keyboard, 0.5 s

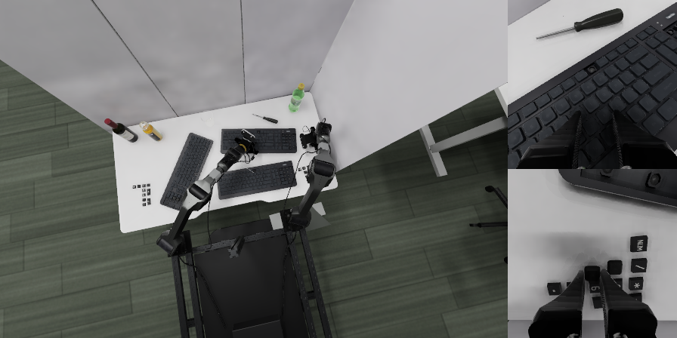R 324 1205 397, 1 100 -3, -20 3 98, 15. L -15 1205 412, 38 75 55, 82 0 -57, 32. Camera 1230, 0 98 21, 100 0 0

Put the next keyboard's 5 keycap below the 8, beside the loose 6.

R> f6 x4 L> x1
